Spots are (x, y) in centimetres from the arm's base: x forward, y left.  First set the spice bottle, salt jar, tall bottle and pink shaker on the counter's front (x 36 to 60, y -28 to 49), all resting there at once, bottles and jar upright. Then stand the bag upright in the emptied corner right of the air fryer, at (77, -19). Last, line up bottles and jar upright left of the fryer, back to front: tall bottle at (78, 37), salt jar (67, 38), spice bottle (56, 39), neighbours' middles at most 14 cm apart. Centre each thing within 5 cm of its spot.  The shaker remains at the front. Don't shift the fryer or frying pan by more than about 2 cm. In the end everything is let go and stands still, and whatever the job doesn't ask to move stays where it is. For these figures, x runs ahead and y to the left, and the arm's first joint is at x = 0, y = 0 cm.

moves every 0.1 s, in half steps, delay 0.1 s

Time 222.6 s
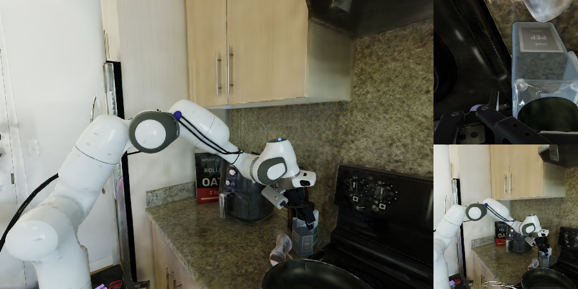C508 R587606431534594506482500598081e459509390

R500498500500500500460
R500498500500500500460
R500498500500500500460
R500474500500500500460
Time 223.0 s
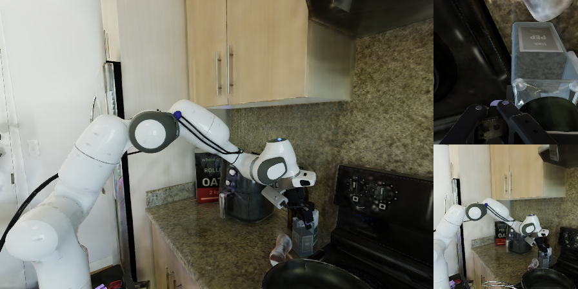C508 R587606431534594506482500598059e459509390

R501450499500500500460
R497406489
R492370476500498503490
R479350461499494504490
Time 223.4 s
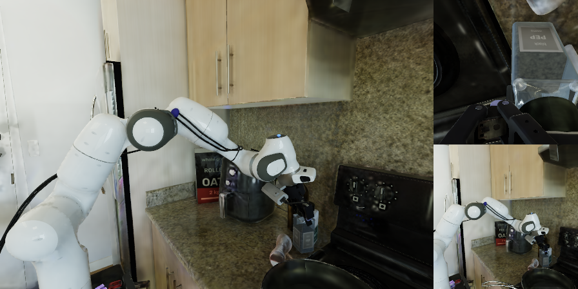C508 R588600431535594506483500598058e457507390

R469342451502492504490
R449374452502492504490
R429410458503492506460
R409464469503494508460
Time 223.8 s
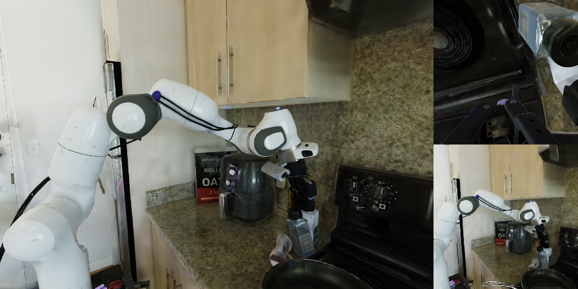C508 R585577423537593505481502598044e448499386

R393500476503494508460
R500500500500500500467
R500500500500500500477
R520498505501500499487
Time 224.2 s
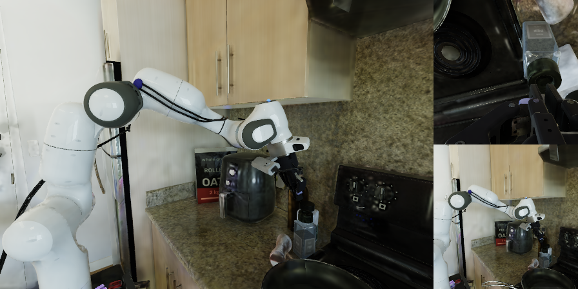C508 R576574419535594505479503598008e440493383

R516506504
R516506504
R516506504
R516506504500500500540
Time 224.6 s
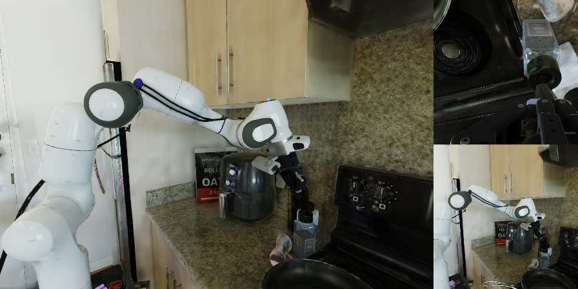C508 R576573419535593505479503598000e440493383

R516506504500500500540
R516504504500500500540
R516502504500500500540
R513500504500500500540
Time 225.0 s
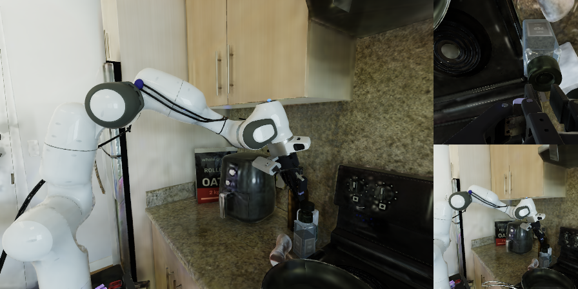C508 R577574419535593505480503598028e441493383

R509500503500500500540
R501500501500500500540
R497498500500500500537
R496498499500500500527
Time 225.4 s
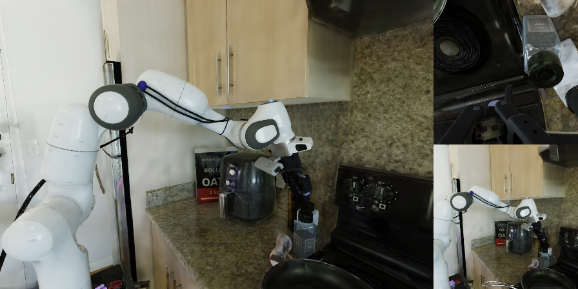C508 R579574420536593505480502598066e442494384

R496498499500500500518
R494498500500500500508
R494498500
R494498500
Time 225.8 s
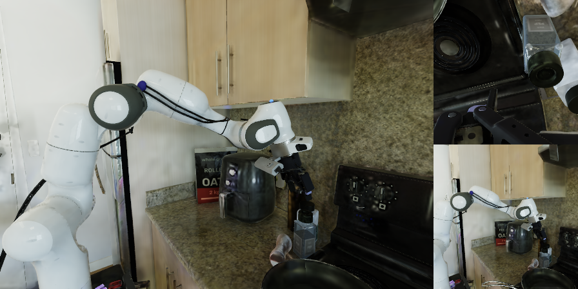C508 R579574420536593505480502598089e443495384

R496498499
R496498499
R494498500
R494498500
R496498499
R504526507501498501500
R513556515
R518568519503496503500
R529586525504496501500
R538594530504494501500
R538586530504494501500
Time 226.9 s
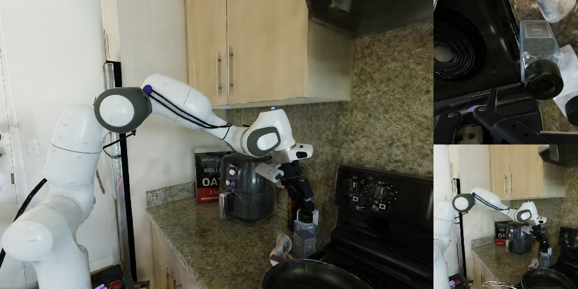C508 R579582421534594506479502598089e445496384

R542584528504494501500
R545576526
R545570523
R540558521
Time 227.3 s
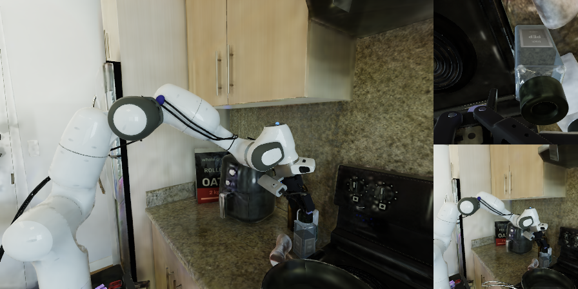C508 R582594424532594507477500597089e451501385

R537550519
R536540514
R534534510
R533530509
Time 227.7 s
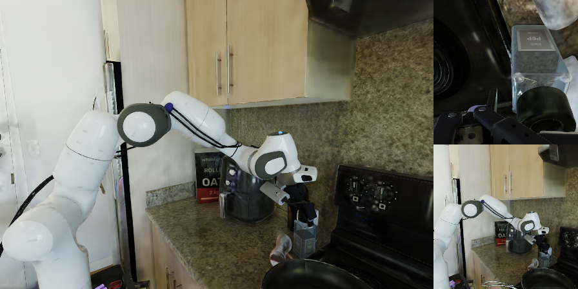C508 R584601426532594508477499597089e455505386

R531530508
R529528508
R529528508
R529528508
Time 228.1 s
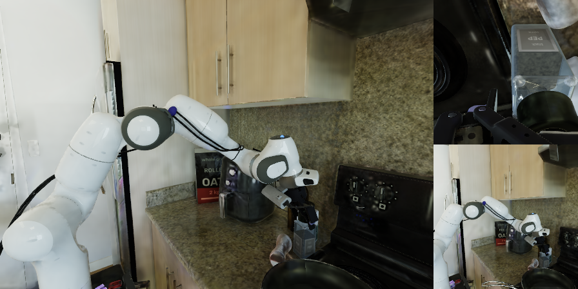C508 R586604426532594509477499597089e457507387

R527524506
R526518505
R523514505
R521510504
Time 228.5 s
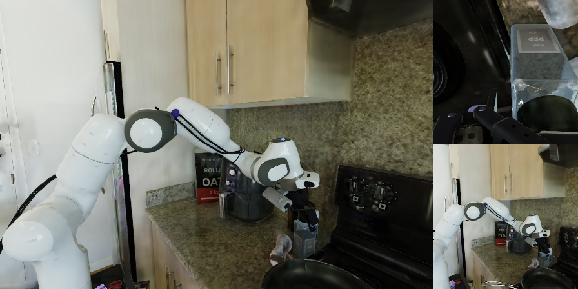C508 R586606427532594509477499597089e458508387

R520510502
R519510504
R517510502
R513508501
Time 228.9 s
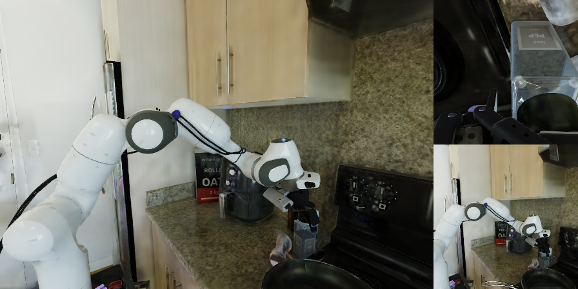C508 R588606427532594509476499597089e459509387

R508504500
hold
hold
hold
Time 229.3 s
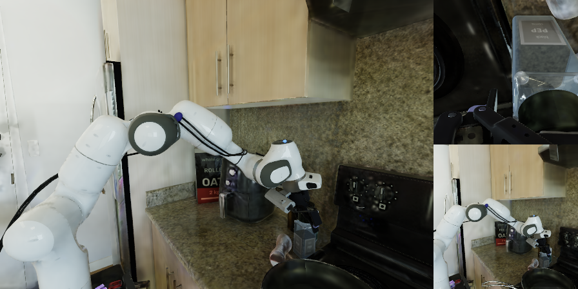C508 R589607427533594509476499597089e460510388

R496500499
R496500499
R496500499
R496500499
R496500499
R496500499
R496500499
R496500499
R496500499
R496500499
R496500499
R496500499
R496500499
hold
R487498496500500500460
R477494495500500500460
R477494495500500500460
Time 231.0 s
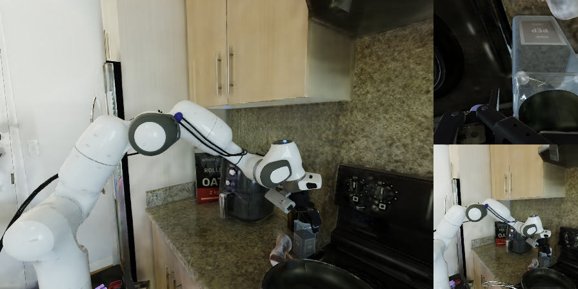C508 R589607427533594509476500597081e460510388

R480492495500500500460
R487494496500500500460
R487504496500500503460
R491478497500500500460
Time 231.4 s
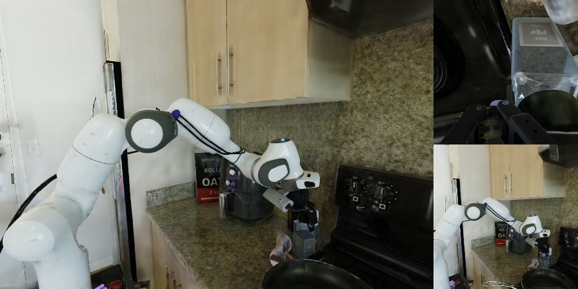C508 R588606427533594509476500597058e459508388

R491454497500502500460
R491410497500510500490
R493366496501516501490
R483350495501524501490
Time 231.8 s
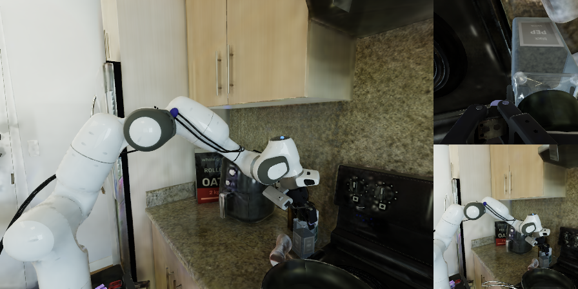C508 R587602427533594508477500597058e457506387

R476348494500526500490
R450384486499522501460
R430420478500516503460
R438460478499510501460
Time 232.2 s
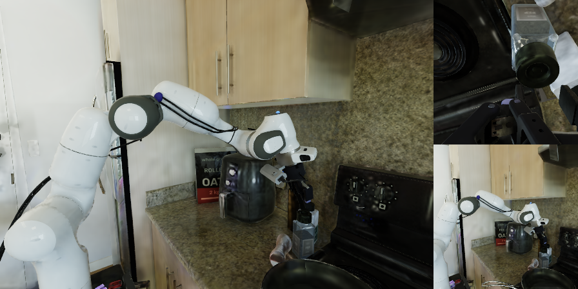C508 R584582425535594506486499599039e450500387

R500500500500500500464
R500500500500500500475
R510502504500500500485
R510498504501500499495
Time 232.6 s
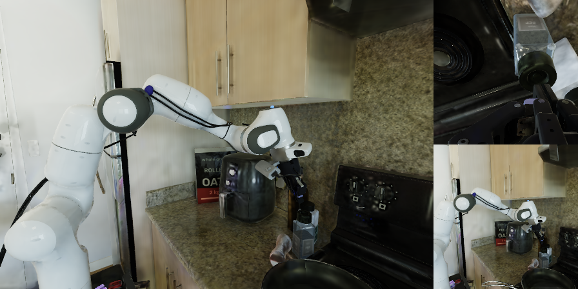C508 R579579424534594505488499599003e445496386

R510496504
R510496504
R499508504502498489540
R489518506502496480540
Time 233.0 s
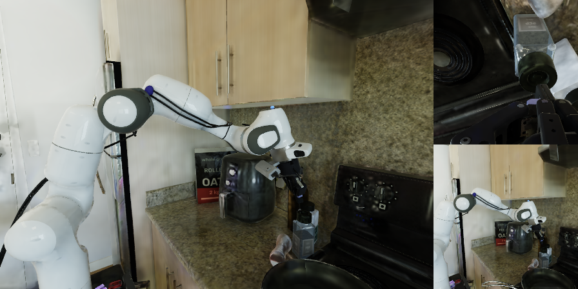C508 R580579424534594505488499599002e445496386

R479524505502496477540
R467522500502496477540
R466512498502498480540
R467504497501498482540
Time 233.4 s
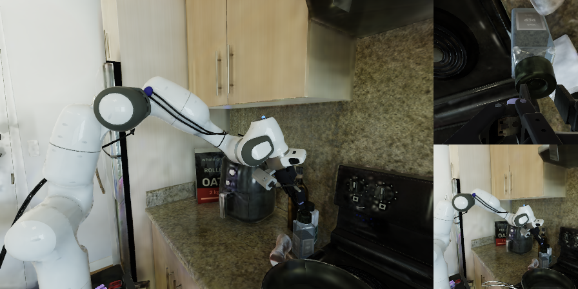C508 R579585425543590507485499599037e443495385

R472500498501500484540
R473498499502500486537
R477498501502500486527
R479500499502500486518
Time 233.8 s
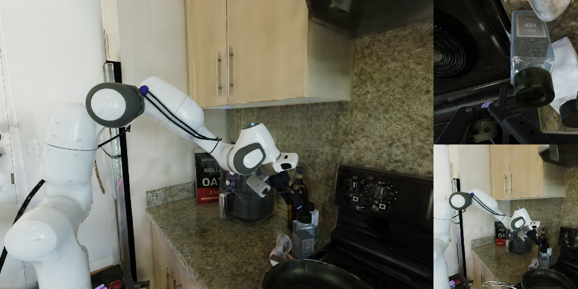C508 R576587424549587509483500599076e440493385

R483496501502500489508
R487494502501502493500
R492488503
R494486503
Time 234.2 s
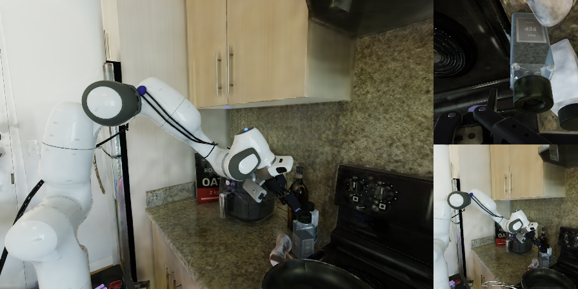C508 R574588424552585509482500598089e438492384

R497484503
R497486503
R499488501
R499492501
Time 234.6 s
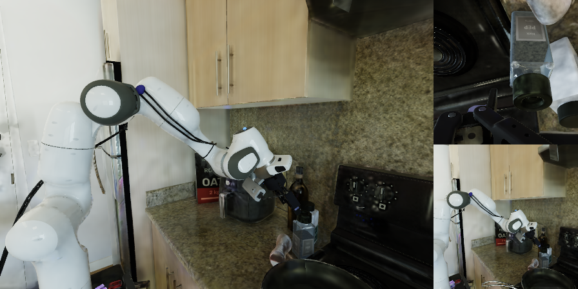C508 R573587424553584509483500599089e437492384

hold
hold
hold
hold
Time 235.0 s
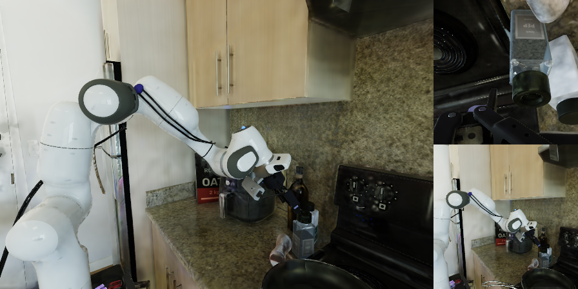C508 R573586424554584509483500599089e437492384

R516528504
R531554505
R537562507500498500500
R547576508
R554574513
R557566512
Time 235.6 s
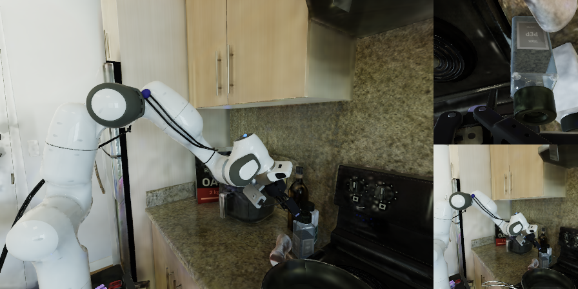C508 R575594424553584509483500599089e441494385

R554554513
R551546513501498499500
R547536511
R543532510
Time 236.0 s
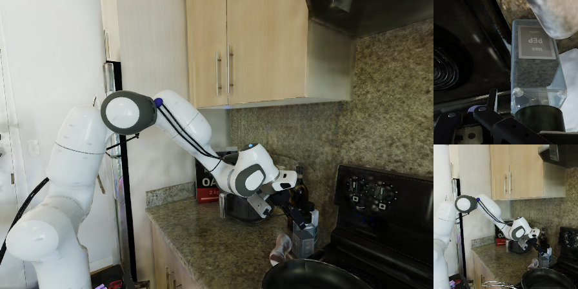C508 R579602425553584510482500598089e447498387

R540528507
R537526505
R535524503
R535524503
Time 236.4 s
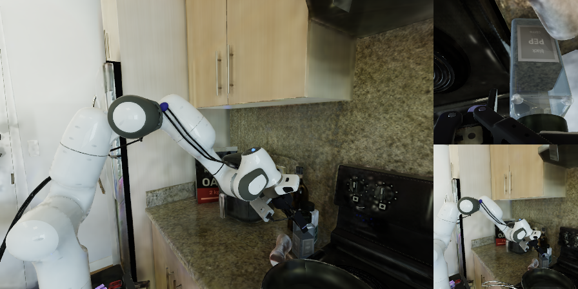C508 R581605426553584510482499598089e450500387

R534524505
R531520505
R528516505
R526510502
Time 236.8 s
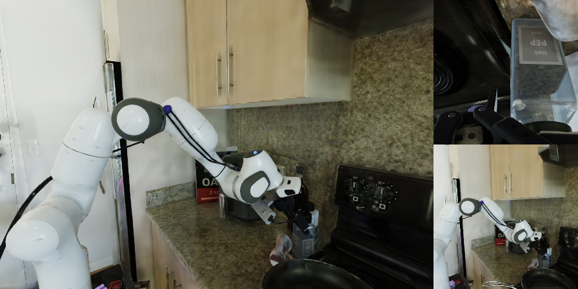C508 R582607426553584510482499598089e452502388

R524508504
R520508502
R514506500
R508504500
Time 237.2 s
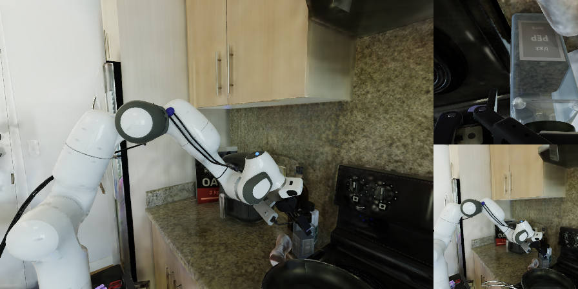C508 R585608426554584510482499598089e454503388

hold
hold
R496498499
R496498499
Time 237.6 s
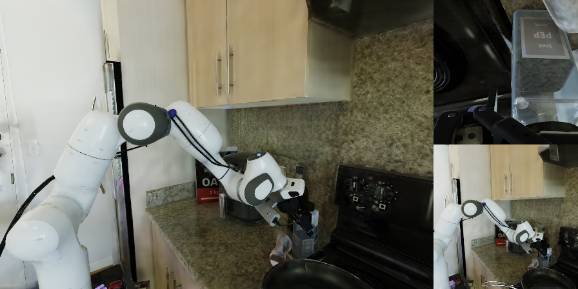C508 R586608426554584510482500598089e455504388

R494498500
R494498500
R494498500
R494498500
R494498500
R494498500
R494500500
R494500497
R494500497
R494500497
R494500497
R494498500
R494498500
R496498499
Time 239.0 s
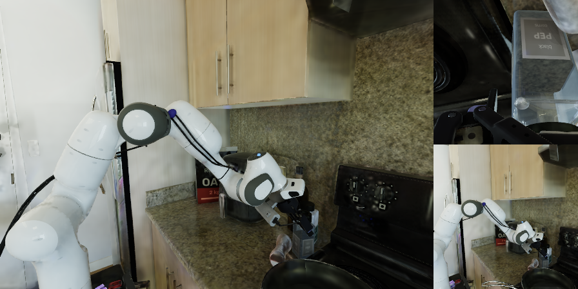C508 R586609426554584510482500598089e455504388

hold
hold
hold
hold
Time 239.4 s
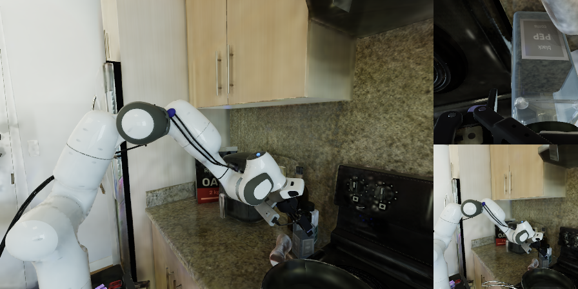C508 R585608426554584510482500598089e454504388

hold
R500500500500500500460
R501500501500500500460
R501500501500500500460
R501500501500500500460
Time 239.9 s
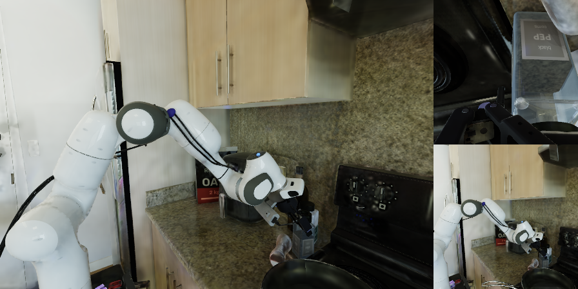C508 R585608426554584510482500598070e454504388

R501500501500500500460
R501502501500500500460
R501502501500500500460
R501502501500500500460
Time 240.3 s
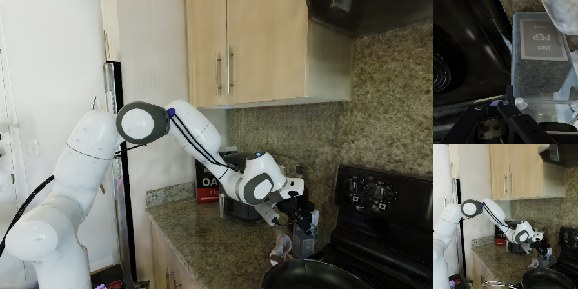C508 R585608426554584510482500598059e454504388

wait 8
R501492501
R500482500
R501462501
R503442500
R508412500500506500490
R516388498500510497490
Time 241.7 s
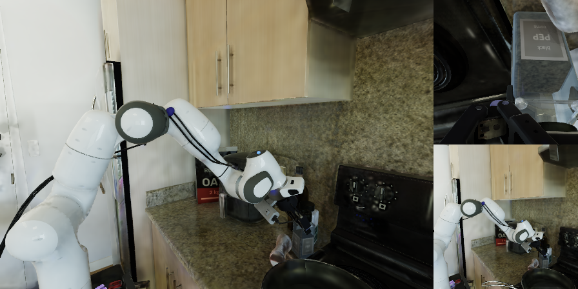C508 R585606426553584510482500598058e453503388

R517368494500516497490
R518360492501522499490
R502376486501522499490
R489394479501520499490
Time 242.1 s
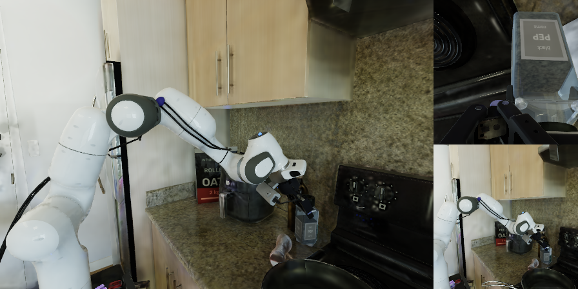C508 R587590426554584507487500599058e448499387

R461428469501512499490
R437454459500506497490
R435474461
R419486457500498497490
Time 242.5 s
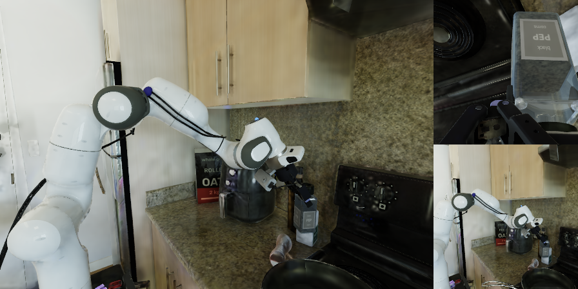C508 R583580423554584504492500600058e441494386

R412490459501492496490
R405492455503488494490
R422490463503490494490
R420486463501492493490
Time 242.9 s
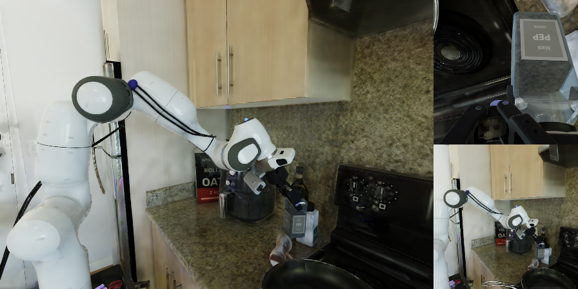C508 R572581418552585506489500599058e433490383

R417486466501490493490
R408486466503488491490
R426484471503492491490
R421484470503492491490
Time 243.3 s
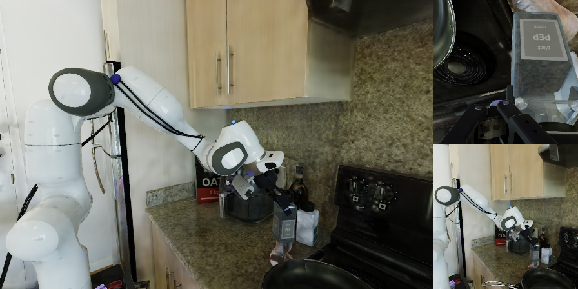C508 R561583413551586508484500599058e424486380

R417486469503494491490
R414488466503494491490
R413502467503494491490
R414514469501494490490
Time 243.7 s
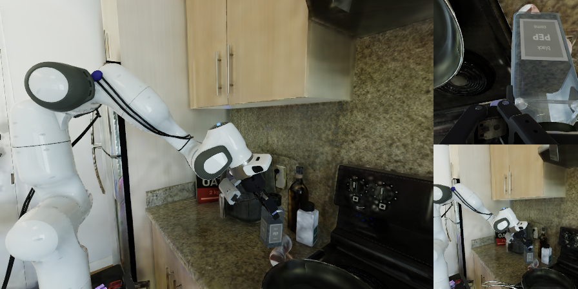C508 R549584410550586510480500598058e415484378

R419522473501496490490
R422532478501498490490
R423536483503498491490
R426538485503498491490
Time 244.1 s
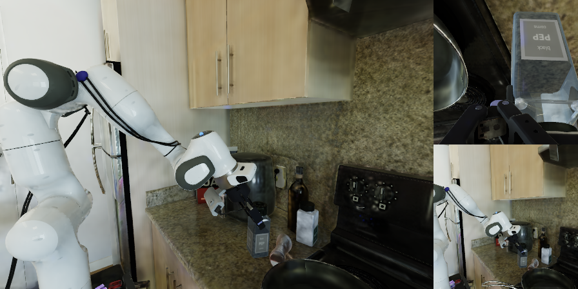C508 R537591406550586511478500598058e408483376

R447522489503500491490
R462522494503500491490
R476520496502500489490
R482522499502500489490
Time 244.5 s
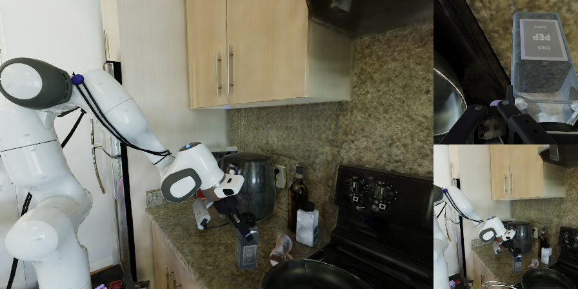C508 R528599404550586511478500597058e405482375

R487522499503502491490
R496514499503502491490
R507510498503502491490
R513508501503502491490
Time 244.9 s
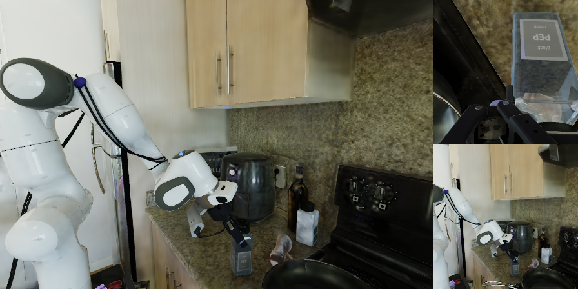C508 R524604404550586512477500597058e406482376

R516508501503502491490
R516510501503502491490
R516508501503502491490
R516508501503502491490
